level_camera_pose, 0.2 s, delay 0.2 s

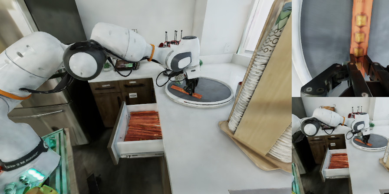R 274 358 637, 22 96 18, 75 -29 60, 20. Camera 400, -4 50 87, 100 8 0
R569589409522596518575471560020

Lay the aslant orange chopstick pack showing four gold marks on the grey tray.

R568589409522596518575471560058
